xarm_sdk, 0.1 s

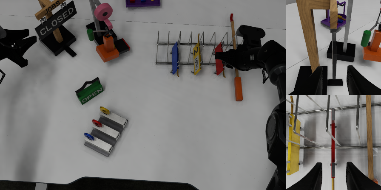R 515 -294 96, 43 26 -86, 4 -96 -27, 28. L 494 311 196, 71 -60 -36, -65 -76 0, 28. Camera 4 -54 954, 40 3 -92, 7 -100 0
right.set_servo_cartesian([514.9, -293.7, 95.6, -162.9, -25.2, -4.8])
right.set_gripper_position(240)
left.set_servo_cartesian([493.6, 310.8, 196.1, 179.5, -69.1, -39.7])
left.set_gripper_position(239)

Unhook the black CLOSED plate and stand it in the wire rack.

right.set_servo_cartesian([526.8, -285.3, 74.7, -162.9, -25.2, -4.8])
right.set_gripper_position(229)
left.set_servo_cartesian([507.8, 298.6, 189.5, 180.0, -69.1, -40.2])
left.set_gripper_position(252)
